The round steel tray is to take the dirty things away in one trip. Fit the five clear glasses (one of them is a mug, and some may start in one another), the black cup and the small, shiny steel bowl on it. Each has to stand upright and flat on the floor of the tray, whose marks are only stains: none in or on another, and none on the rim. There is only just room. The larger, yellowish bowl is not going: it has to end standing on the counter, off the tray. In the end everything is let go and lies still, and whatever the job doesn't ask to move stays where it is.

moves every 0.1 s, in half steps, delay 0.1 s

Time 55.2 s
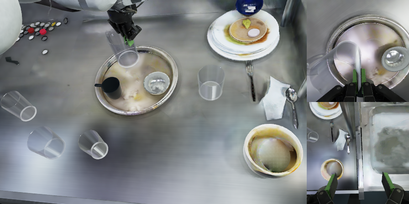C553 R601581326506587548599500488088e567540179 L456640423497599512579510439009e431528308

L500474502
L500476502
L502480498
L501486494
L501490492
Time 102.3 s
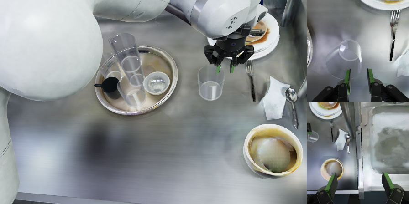C553 R601581326506587548599500488088e567540179 L533650386495599511599506488035e458534304

L498496498
L498498498
L498498496
L498498496
L498498496
L498498496
L498498496
L498498496
L498498496
L498498496
L498498496
L498498496
L498498496
L498506498
L498514498
L500530500
L502546502
L505560505
L507568507
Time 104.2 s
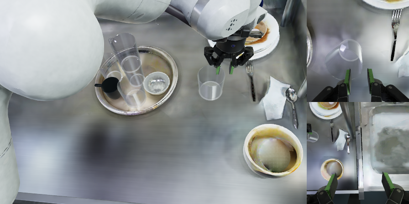C553 R601581326506587548599500488088e567540179 L532652386494599511599507488035e459535305

L505564509
L505554511
L503536512
L505522511
L505514511
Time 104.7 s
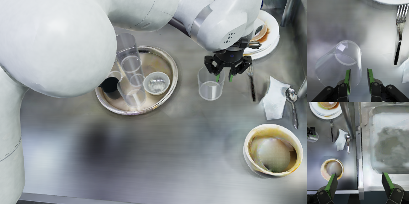C553 R601581326506587548599500488088e567540179 L532660386495599510599507488035e460538307

L505510511
L505510511
L505510511
L505512509502500500465
L505510507500500500465
L507508505500500500465
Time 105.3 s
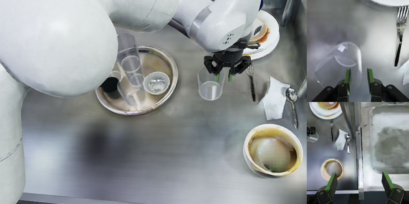C553 R601581326506587548599500488088e567540179 L532661387495599511599506488020e460538308

L506502503500500500480
L506500503500500500495
hold
hold
hold
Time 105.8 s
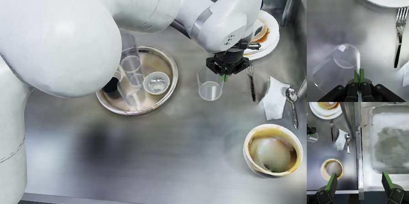C553 R601581326506587548599500488088e567540179 L533661387495599511599506488004e461539308

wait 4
L498482496
L497464494
L479432507
L460398517
L417384545
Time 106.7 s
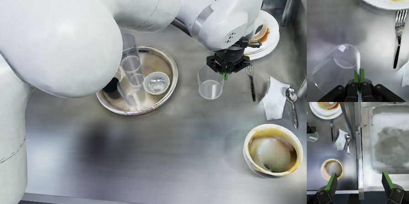C553 R601581326506587548599500488088e567540179 L533658389494599512599507489004e459538308

L377382568
L348406588
L336432595
L338454595496504499496
L346466592496506499496
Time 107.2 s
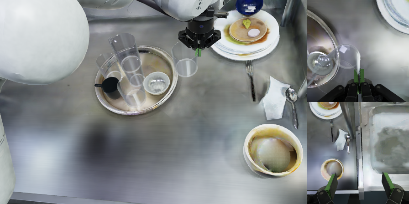C553 R601581326506587548599500488088e567540179 L507645408493599513599508491004e451534309

L369476583496506497496
L389484578496506497496
L429502557496506497496
L459516539496506497496
L488514518497506494496
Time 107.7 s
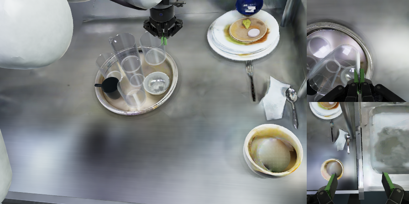C553 R601581326506587548599500488088e567540179 L484645423492599512599509491004e444535313

L503504506497506494496
L506490503499506494496
L506480503499506494496
L506478501501506494496
L506478501499506494496
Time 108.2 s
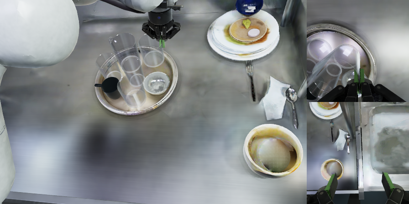C553 R601581326506587548599500488088e567540179 L484648424492599511599509490004e444538316

L504482498499504494496
L500486496
L495490495
L495492493
L497496492
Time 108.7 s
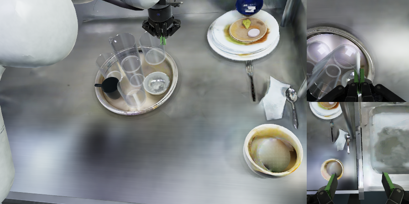C553 R601581326506587548599500488088e567540179 L485646425495599511599506488004e444537315

L499498490
L499502490
L497502490
L497502492
L497500494
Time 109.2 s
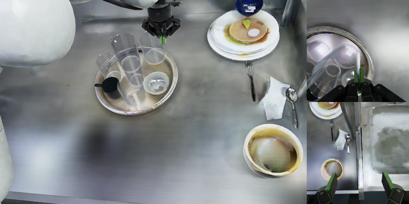C553 R601581326506587548599500488088e567540179 L485645424495599511599506488004e443537315

hold
hold
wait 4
L496508500
L492516499
L488528498
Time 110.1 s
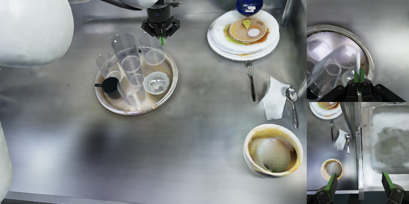C553 R601581326506587548599500488088e567540179 L484646423495599510599506488004e443536315

L488538499
L490546503
L495550507
L498546512
L500542516
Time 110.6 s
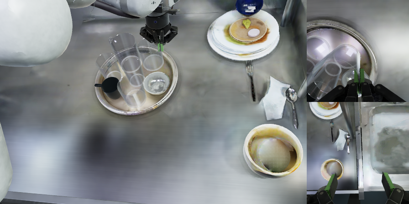C553 R601581326506587548599500488088e567540179 L482652421495599509599506488004e443537315

L502532518
L502522518
L502516518
L502512518
L502512518
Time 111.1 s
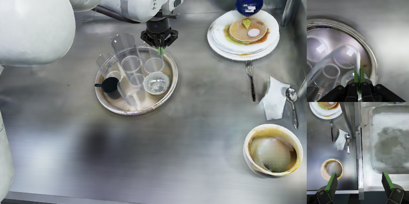C553 R601581326506587548599500488088e567540179 L482654421496599509599505488004e443538316

L502512518
L502512516
L502510514
L501506512502500504517
L503500510502502504517
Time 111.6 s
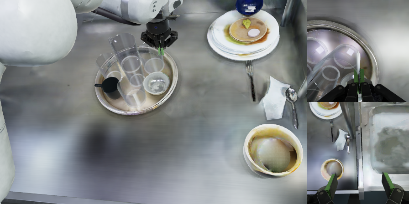C553 R601581326506587548599500488088e567540179 L482656422496599510599505489004e443539317

L503496508502502504517
L500498504500502504508
L498504498
L495508495
L493508495
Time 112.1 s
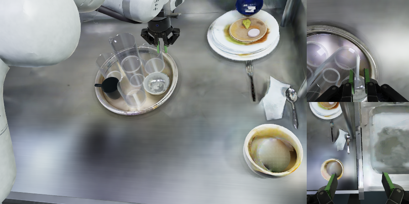C553 R601581326506587548599500488088e567540179 L483655424495599512599506487021e444539317

L495504495
L498502496
hold
hold
L502482498
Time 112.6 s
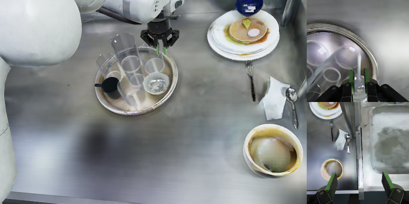C553 R601581326506587548599500488088e567540179 L482656423494599511599507487021e444539317

L501468496
L498432486506498497500
L495400476509498495500
L479368448513500492500
L465350416517500492500
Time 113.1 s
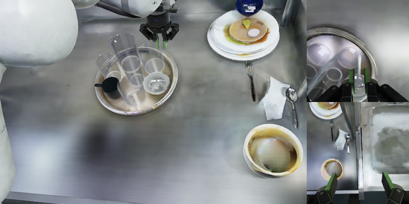C553 R601581326506587548599500488088e567540179 L483646426495599515599507488021e442535312

L442368378519500490540
L425392352523500487540
L416434343523500487540
L416468343520502485540
L431490366517502488540
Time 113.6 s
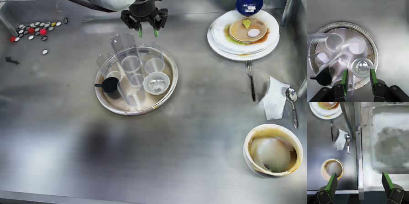C553 R601581326506587548599500488088e567540179 L473625409499596528599505488057e435519291

L446500392513502488531
L465502426509502491519
L480500452507502491507
L488500469505502493500
L491498479503502494500
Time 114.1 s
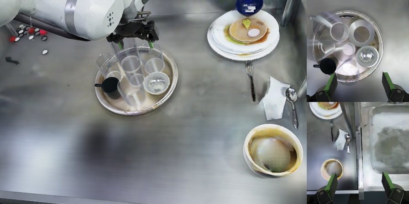C553 R601581326506587548599500488088e567540179 L467626398501594533599503488087e431514277

L492498481501502494500
L492496481501502494500
L490498481
L492496483
L496496486
